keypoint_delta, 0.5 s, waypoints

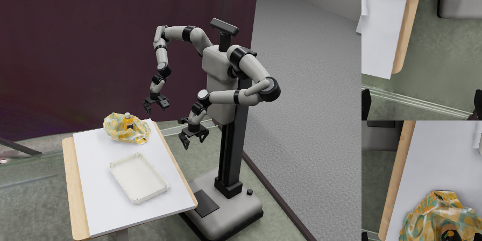R -136 1000 1545, 1 100 -1, -81 0 -59, 89. L 62 999 1258, 1 100 0, 82 -1 58, 90. Base. Camera 1242, 0 56 83, 100 0 0

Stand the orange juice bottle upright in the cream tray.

L500500500504500503496500497 B508501505
